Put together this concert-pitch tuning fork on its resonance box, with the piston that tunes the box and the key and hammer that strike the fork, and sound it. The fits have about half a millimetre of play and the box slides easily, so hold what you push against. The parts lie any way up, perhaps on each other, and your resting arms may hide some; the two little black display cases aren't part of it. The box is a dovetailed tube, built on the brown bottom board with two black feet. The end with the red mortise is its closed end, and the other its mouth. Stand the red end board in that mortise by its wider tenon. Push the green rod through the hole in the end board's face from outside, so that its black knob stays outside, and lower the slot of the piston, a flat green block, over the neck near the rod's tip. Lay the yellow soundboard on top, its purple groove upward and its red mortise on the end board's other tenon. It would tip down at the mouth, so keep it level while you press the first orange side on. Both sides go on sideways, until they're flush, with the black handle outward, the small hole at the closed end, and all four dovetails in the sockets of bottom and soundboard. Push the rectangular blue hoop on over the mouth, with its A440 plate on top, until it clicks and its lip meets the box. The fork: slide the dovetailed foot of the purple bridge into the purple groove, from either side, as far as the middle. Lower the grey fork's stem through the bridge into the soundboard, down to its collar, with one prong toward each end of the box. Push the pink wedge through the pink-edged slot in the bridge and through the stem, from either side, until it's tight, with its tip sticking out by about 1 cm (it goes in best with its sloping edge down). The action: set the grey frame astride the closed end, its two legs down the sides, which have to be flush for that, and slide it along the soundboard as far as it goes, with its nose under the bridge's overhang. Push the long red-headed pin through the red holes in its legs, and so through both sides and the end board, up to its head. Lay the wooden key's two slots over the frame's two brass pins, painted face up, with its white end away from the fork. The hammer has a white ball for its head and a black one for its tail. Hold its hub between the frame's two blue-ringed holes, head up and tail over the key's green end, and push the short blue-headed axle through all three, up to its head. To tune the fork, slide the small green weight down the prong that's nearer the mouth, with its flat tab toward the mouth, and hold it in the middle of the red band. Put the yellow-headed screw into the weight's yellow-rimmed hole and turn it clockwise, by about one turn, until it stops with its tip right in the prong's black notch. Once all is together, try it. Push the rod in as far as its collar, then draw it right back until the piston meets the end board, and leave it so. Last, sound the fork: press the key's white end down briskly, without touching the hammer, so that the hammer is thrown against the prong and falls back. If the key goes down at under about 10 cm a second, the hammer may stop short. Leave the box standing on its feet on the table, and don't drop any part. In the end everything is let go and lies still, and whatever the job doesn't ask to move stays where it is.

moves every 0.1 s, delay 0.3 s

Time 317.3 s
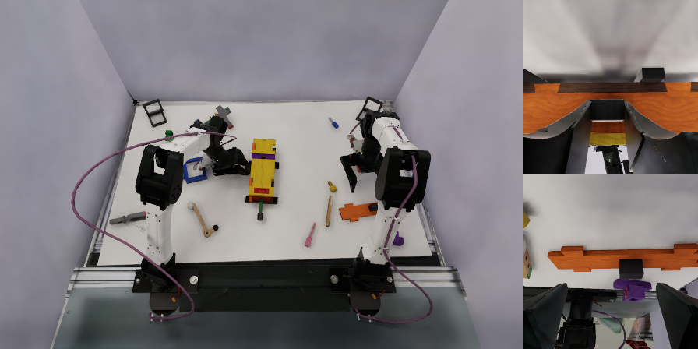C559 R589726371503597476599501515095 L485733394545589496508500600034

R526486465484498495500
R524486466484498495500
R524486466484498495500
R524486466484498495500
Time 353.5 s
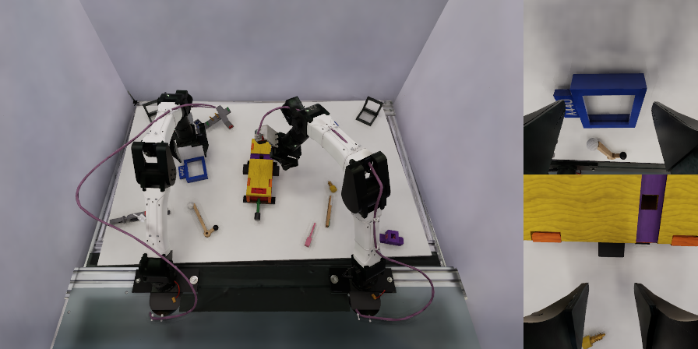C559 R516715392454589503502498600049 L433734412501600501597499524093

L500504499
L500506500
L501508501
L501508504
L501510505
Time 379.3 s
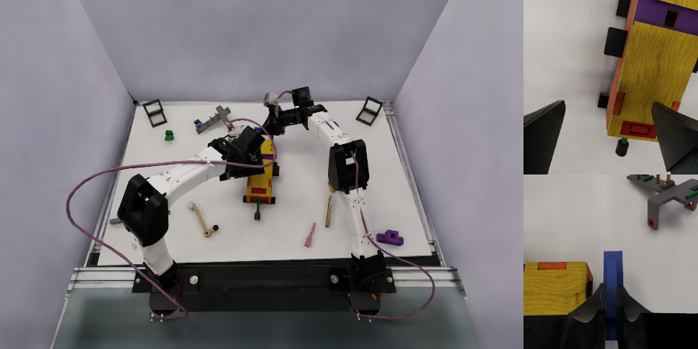C559 R497718431407535508507497600010 L484714381499583555599493511093

R503500500 L527482501532507500500
L524481500530505498500
L518479503525502496500
L512481507520500495500
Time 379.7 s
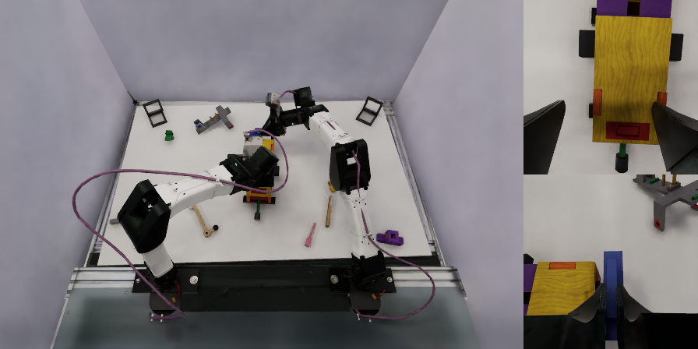C559 R498717429406534506507501600010 L492716378502570571600502495093

L508484509516498494500
L504489508513497494500
L504493505511498494500
L504495503509498494500
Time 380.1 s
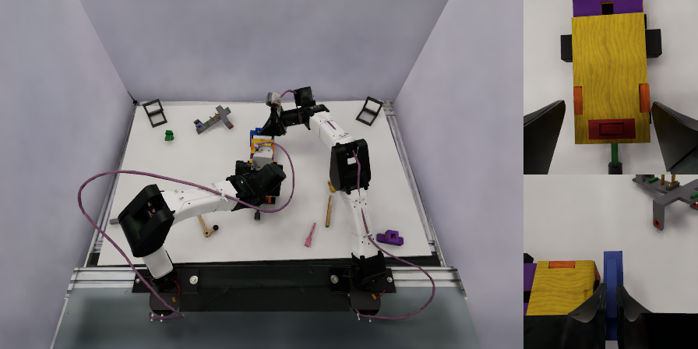C559 R498717429406534506507501600010 L497717376506559580599505489093

L504497503508499495500
L505497503508499495500
L505497503507499496500
L504497502507499496500
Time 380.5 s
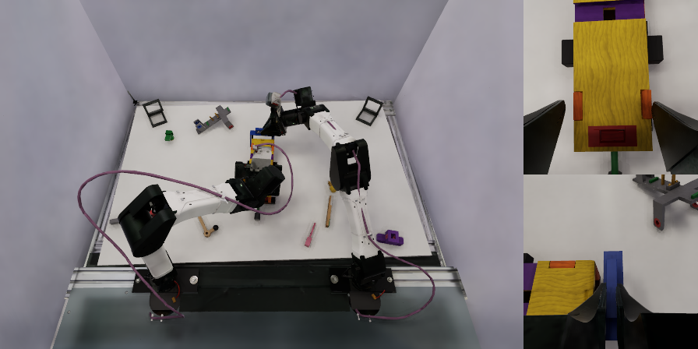C559 R498717429406534506507501600010 L497718377506556583599504490093

L504496502506498496500
L503496501506498497500
L503496501506498497500
L503496501506498497500
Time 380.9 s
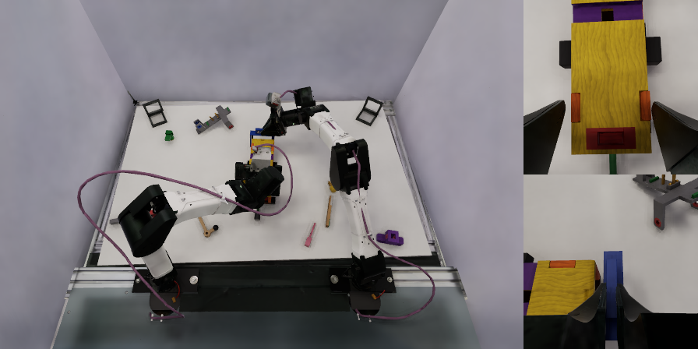C559 R498717429406534506507501600010 L497718378507555583599503490093

L503496501506498497500
L503496502505498497500
L504495501504499497500
L503495502503499497500
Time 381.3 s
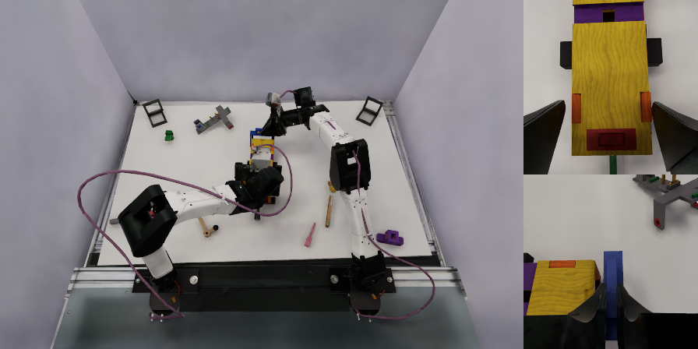C559 R498717429406534506507501600010 L497718378506554584600503491093

L501497501
hold
hold
hold
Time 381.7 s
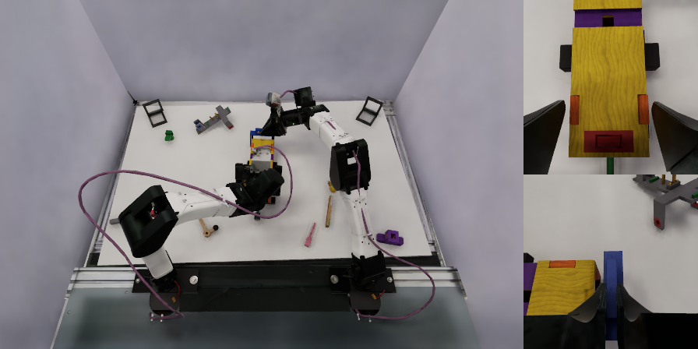C559 R498717429406534506507501600010 L497718378506550586600501492093

hold
L501503500
L501508501
L501512502
L501515502
L502517503
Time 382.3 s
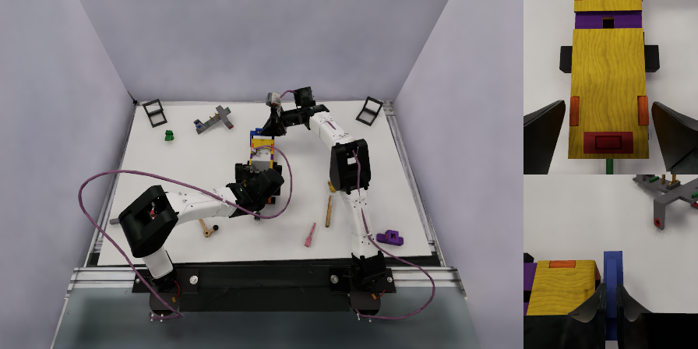C559 R498717429406534506507501600010 L497718379506550587600501492093

L502518503
L503517504
L502516504
L502513504
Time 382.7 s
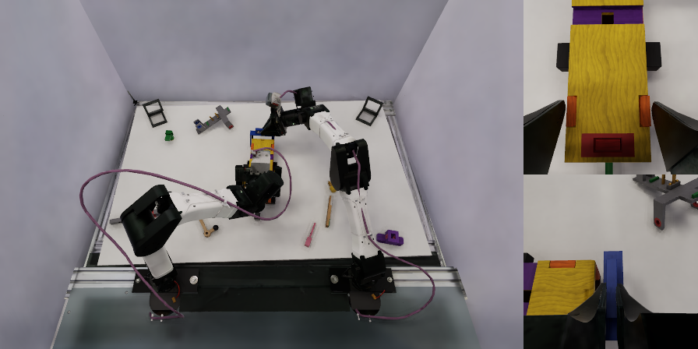C559 R498717429406534506507501600010 L498721379507549587600501492093

L501512504
L501512504
L500513504
L499515504
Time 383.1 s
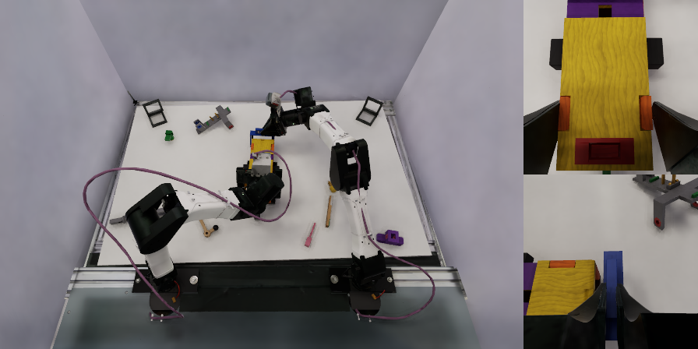C559 R498717429406534506507501600010 L498724379507549587600500492093

L499513504
L499510504
L498507503
L498506503
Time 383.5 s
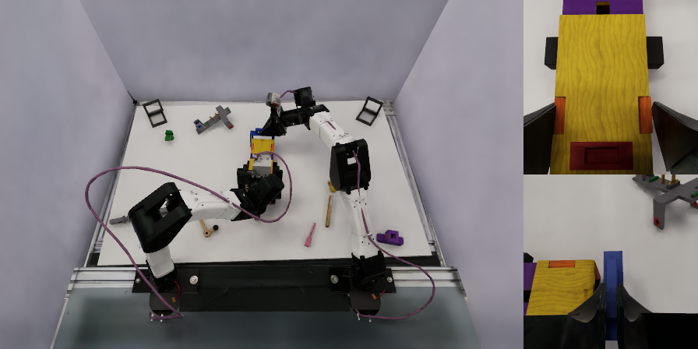C559 R499717429406534506507501600010 L499726379507549587600500492093

L498506503
L498506503
L499505502
L499503501
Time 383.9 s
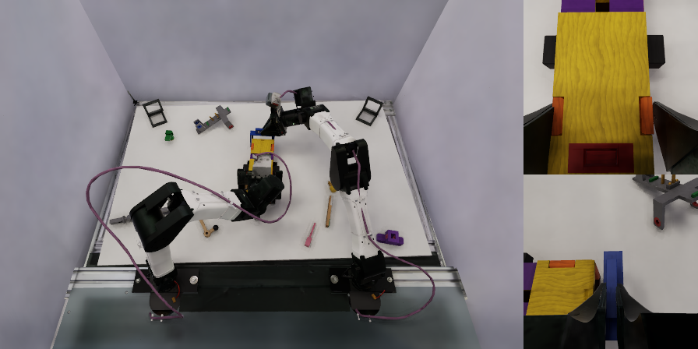C559 R499717429406534506507501600010 L499727380507549587600499492093

hold
hold
hold
hold
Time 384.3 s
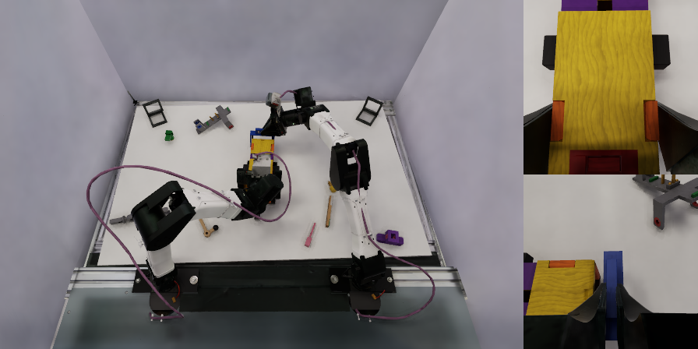C559 R499717429406534506507501600010 L498728380507550586600500492093

L500499500500500500460
L500499500500500500460
L501499500500500500460
L501499499500500500460
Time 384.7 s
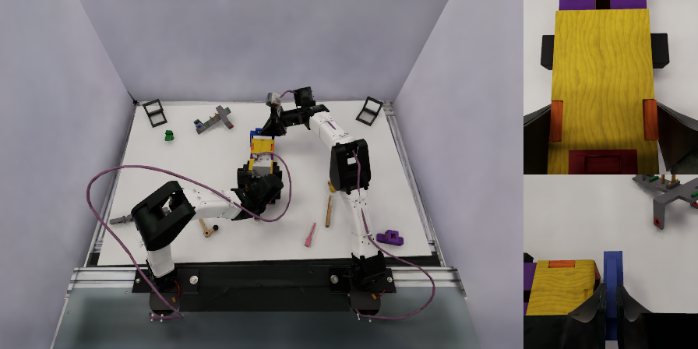C559 R499717429406534506507501600010 L498728380507550586600501492083

L501499499500500500460
hold
hold
hold
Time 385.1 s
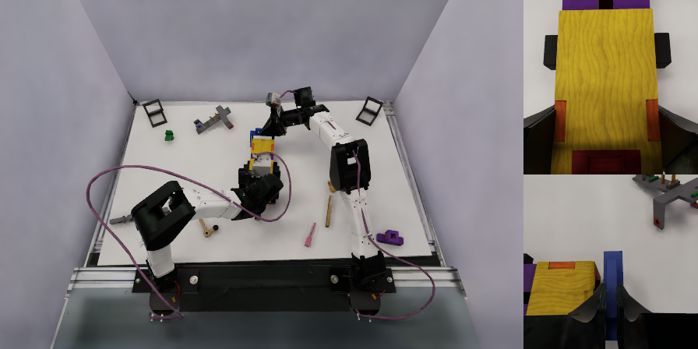C559 R499717429406534506507501600010 L498728380507550586600501491084

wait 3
R500500499
R501500498
R502500496500500499491
R503497496
R502497498
R502497499
R501497501
R501497500
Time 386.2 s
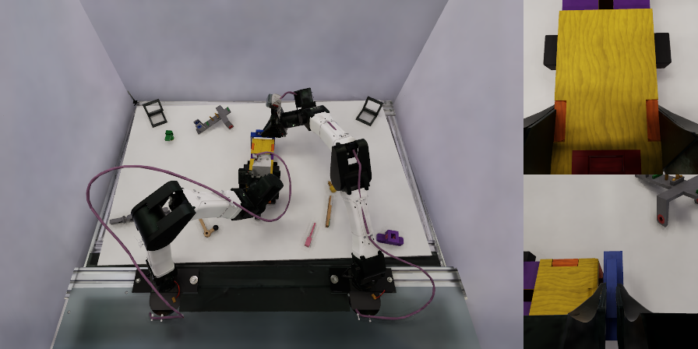C559 R499718428406535506507502600010 L498728380507550586600501491084

R501497501
R501497501
R501497501
R501497501
R501497501
R501497500
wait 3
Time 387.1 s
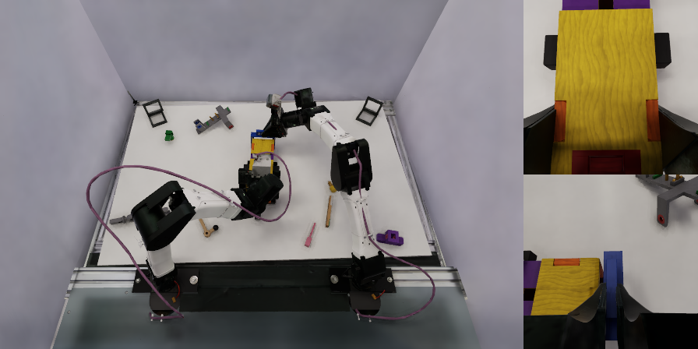C559 R499718427406535506507502600010 L498728380507550586600501491084

hold
hold
hold
R500501499
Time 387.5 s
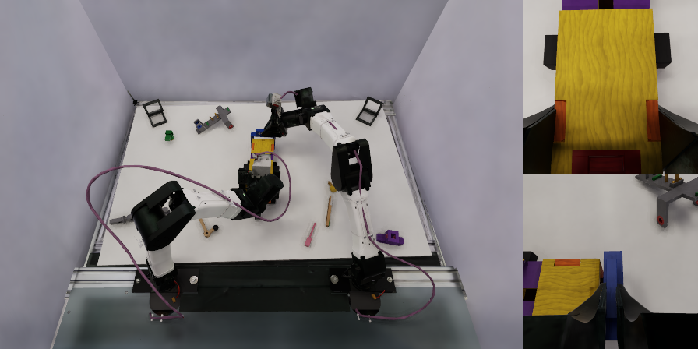C559 R499717427406535506507501600010 L498728380507550586600501492084

R500501497
R500501495
R500500495
R499498496
R498498496
R498499497
R497499498
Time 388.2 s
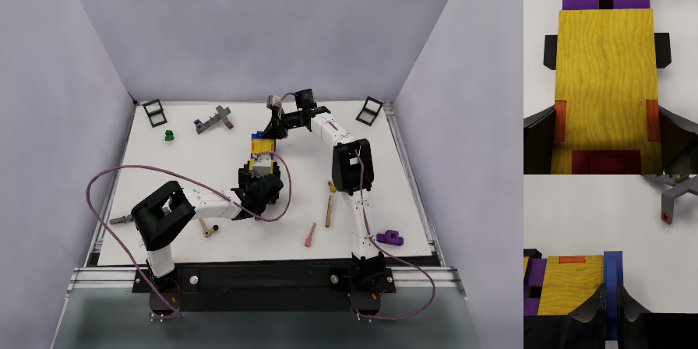C559 R500718426407535506507503600010 L498728380507550586600501492084

R497499498
R497499498
R497499499
R497499499
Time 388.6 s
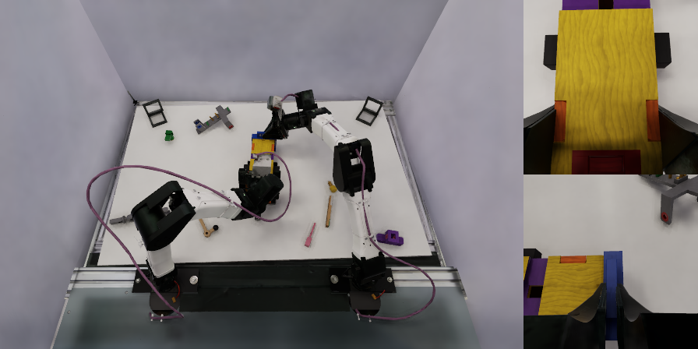C559 R500718425407535507508501600010 L498728380507550586600501491084

R498499499
hold
R499499499
R499499498
R500499497500500499491
R500499496
R501499497
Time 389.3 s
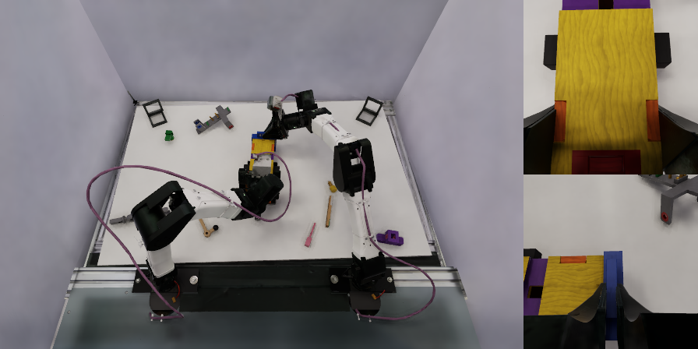C559 R500718425407535507508501600010 L498728380507550586600501491084

R500499497
R500499497
R500500497
R500502497
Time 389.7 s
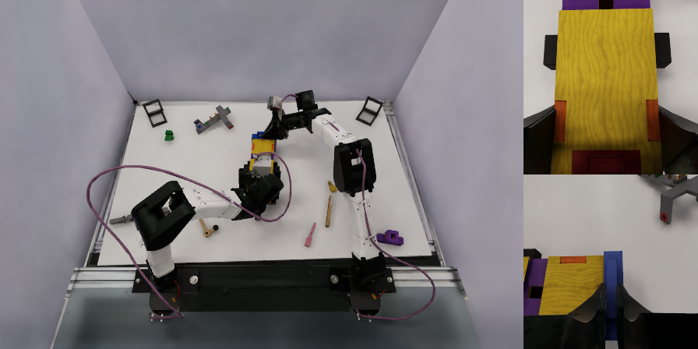C559 R500717425407535507508500600010 L498728380507550586600501491084

R500503497
R500503497
R500503497
R500503497
R500503497
R500503497
R500503498
R500503498
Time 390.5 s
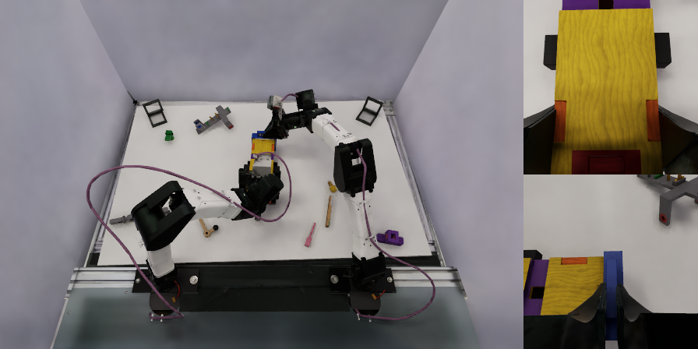C559 R500717425407535508508500600010 L498728380507550586600501491084

R500502499
R500502499
R500502499
hold
R500502499
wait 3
R500501497
R500501494
R500501492
R500500490
R500499491
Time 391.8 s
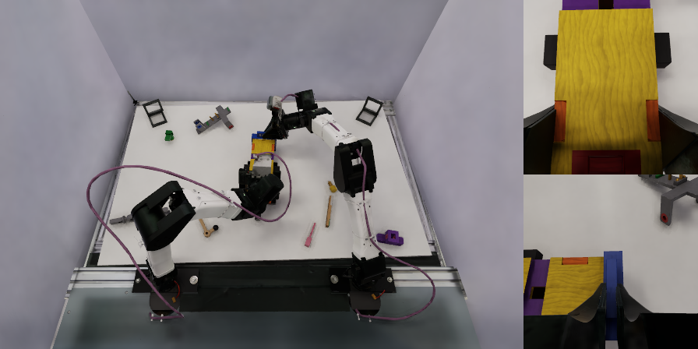C559 R500717425407536507508500600010 L498728380507550586600501491084

R500500491
R500500495
R500500498
hold
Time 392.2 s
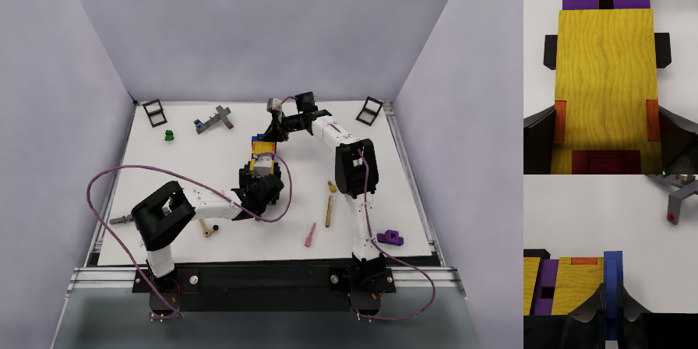C559 R500717421407536507507500600010 L498728380507550586600501491084

hold
hold
hold
hold
hold
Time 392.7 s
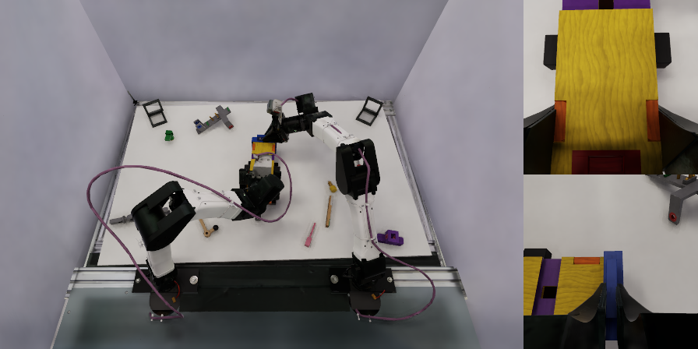C559 R500717421407536507507499600010 L499728380507550586600501491084

hold
hold
hold
hold
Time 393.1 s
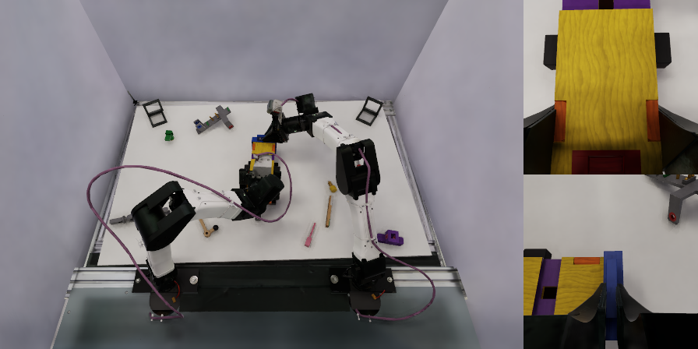C559 R500717421407536508508499600010 L499728380507550586600501491084

hold
R499500497498500499491
R499500496497500500491
R499500495496500500491
R499501494495500500491
R499501494495500500491
R499501494495500500491
R499501494495500500491
R499501494495500500491
R499501494495500500491
R499501494495500500491
R499501494495500500491
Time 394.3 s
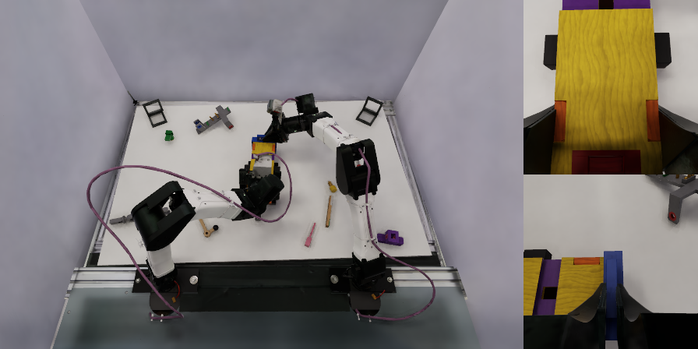C559 R500717421407536508509500600010 L499728380507550586600501491084

R499501494496500500491
R499501494496499500491
R499501494496499500491
R499501494496499500491
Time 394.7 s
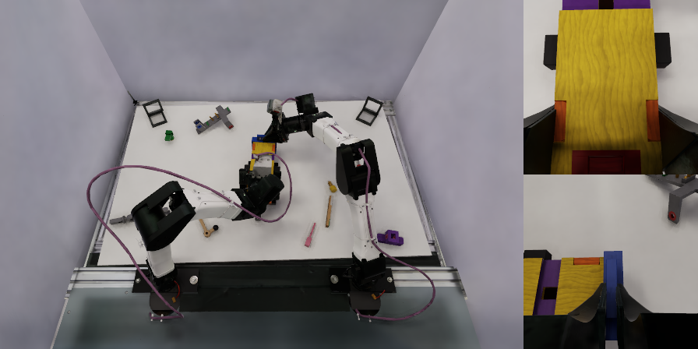C559 R500717421407536508509500600010 L499728380507550586600501491084

R499500494496499500491
R499501494496499500491
R499501496497499500491
R500501499
R500501500498499500491
R500501502499499500491
R500501504
R500501506500499500491
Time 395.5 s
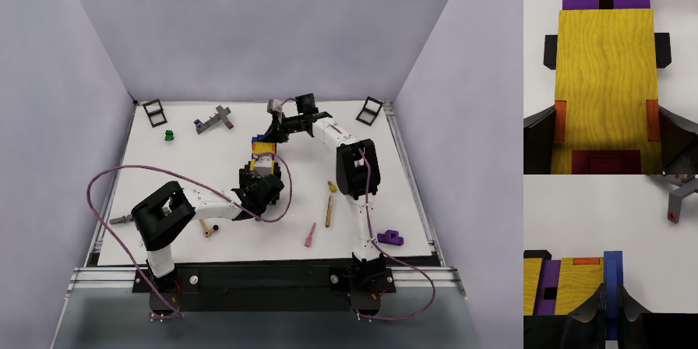C559 R500717421407536508509500600010 L499728380507550586600501491084

R500501506
R499501506
R499501506
R499501506
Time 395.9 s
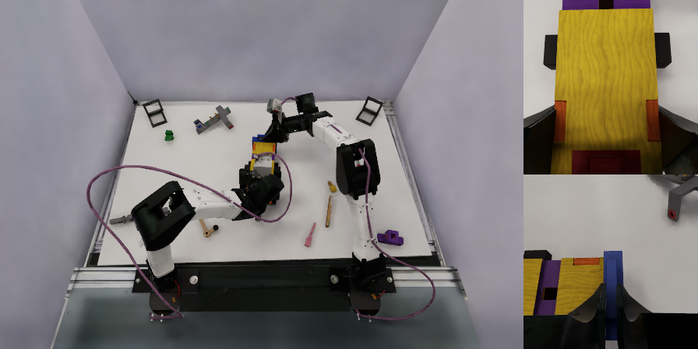C559 R500717421407537508510501600010 L499728380508551586600501490084

R499501506
R499501506
R499501505
R499501505503499501491
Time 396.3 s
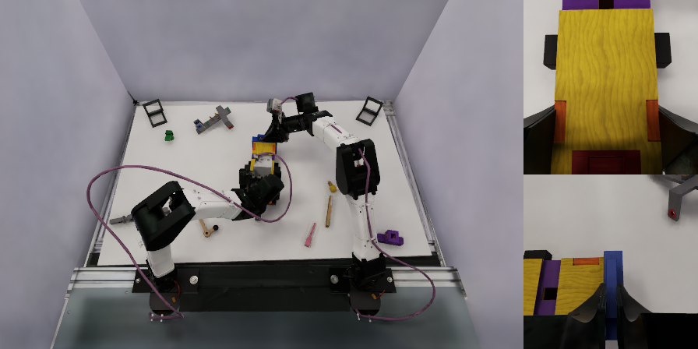C559 R500717421408537508510502600010 L499728380508551586600501490084

R499501504503499501491
R499501504504499502491
R499501504504499501491
R499501504504499501491
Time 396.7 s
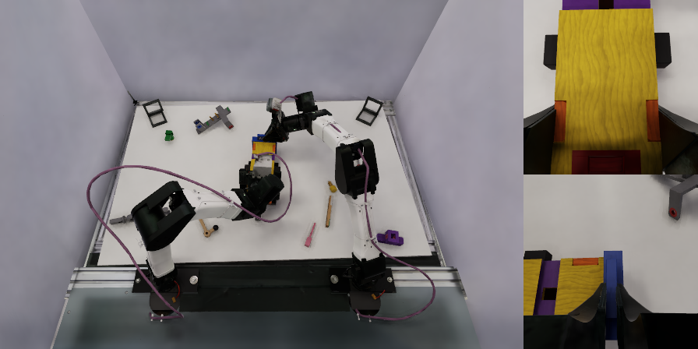C559 R500717421408538508509503599010 L499728380508551586600501490084

R500501503503499501491
R500501503503499501491
R500501503
R500501503
R500501503
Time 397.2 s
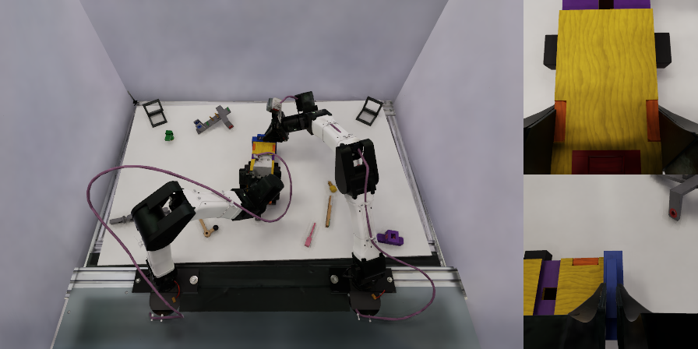C559 R500717421407537507509503600010 L499728380508551586600501491084

R501501503
R501501503
R501501503
R501501503
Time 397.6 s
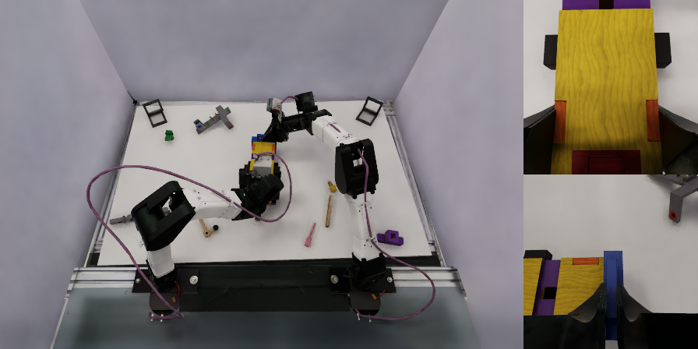C559 R500717421407536507508502600010 L498728380507551586600501491084

R501501503
R500501500
R500501498
R500501495500501500491
R500502493
R501502493
R501502493498502498491
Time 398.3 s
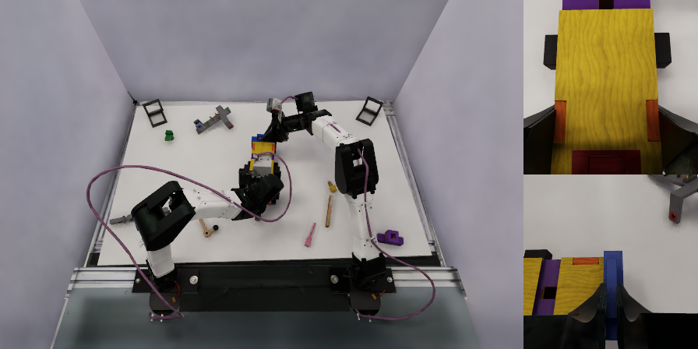C559 R500717421407536506507502600010 L498728380507551586600501491084

R501502494497502497491
R502502494497502497491
R502502494497502497491
R502502494497502497491
